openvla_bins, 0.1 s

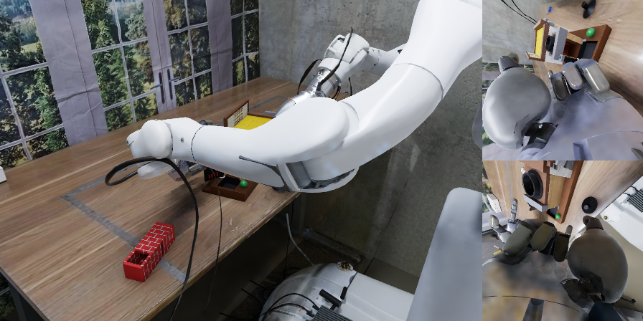R 116 -9 947, -27 63 73, 83 -22 51, 29, tips -69 -141 229, -67 -180 229, -38 -144 129, -10 -143 128, 2 -156 117. L -82 -58 944, 77 -35 53, -22 64 74, 70, tips -74 123 224, -74 207 224, -30 148 125, -9 148 127, 6 160 114. Camera 550, 0 -88 -48

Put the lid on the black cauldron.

128 133 131 130 125 126 75 128 128 128 128 128 128 128 128 128 128 128 128 128 128 128 128 128 128 128 128 128 195 128 128 128 128 128 128 128 128 128 128 128 128 128 128 128
